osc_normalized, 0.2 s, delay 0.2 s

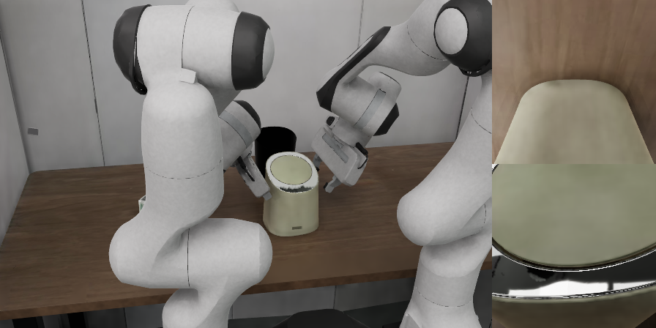R 373 -144 111, 1 53 -85, 100 -1 1, 77. L 375 12 116, -1 -53 -85, 100 -2 0, 78. Camera -704 366 782, 84 -25 -47, -28 -96 0

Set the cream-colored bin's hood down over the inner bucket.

[0.000, 0.030, -0.002, 0.000, 0.000, 0.000, -0.99, -0.002, -0.031, 0.002, 0.000, 0.000, 0.000, -0.99]
